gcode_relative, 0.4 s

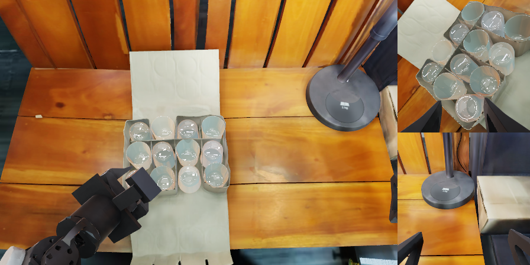R 441 -246 134, 93 -1 -37, -1 -100 1, 89. L 450 256 138, 64 -36 -67, -71 -60 -36, 43. Camera 327 155 693, 36 -2 -93, -2 -100 1

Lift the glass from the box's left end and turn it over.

T2 G91 G1 X3.6 Y1.7 Z-1.2 A8.5 B5.0 C-12.8 S43.2
